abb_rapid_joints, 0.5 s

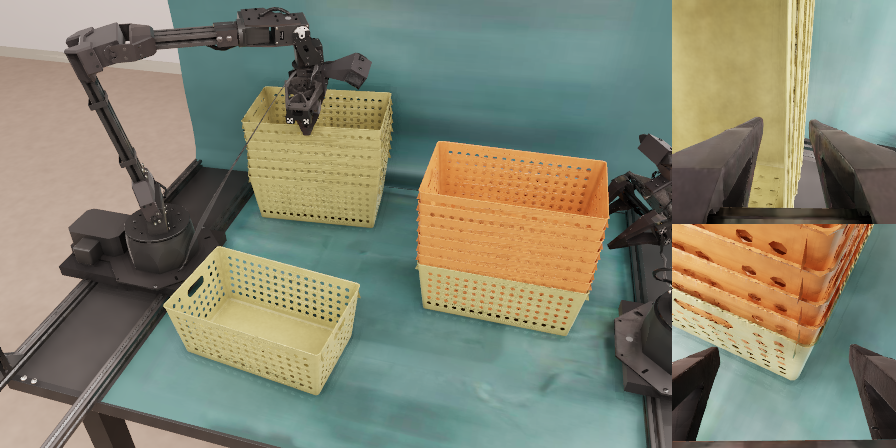R joints -95 -4 52 48 85 -146, 163 -331 132, -38 77 -52, 90 44 0, 68. L joints 33 -11 13 9 84 26, 204 223 244, 15 2 -99, -98 -12 -16, 24. Camera -789 -166 807, 75 26 -60, 30 -95 -4
T_ROB_R: MoveAbsJ [-95.0,-4.1,52.2,48.5,84.6,-145.6], vmax, fine, tool0;
T_ROB_R: g_MoveTo 68.3;
T_ROB_L: MoveAbsJ [33.5,-11.4,13.1,8.5,83.8,25.7], vmax, fine, tool0;
T_ROB_L: g_MoveTo 23.5;

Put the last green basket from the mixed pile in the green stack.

T_ROB_R: g_MoveTo 68.7;
T_ROB_L: MoveAbsJ [33.1,-11.5,6.7,8.4,90.2,26.6], vmax, fine, tool0;
T_ROB_L: g_MoveTo 26.3;
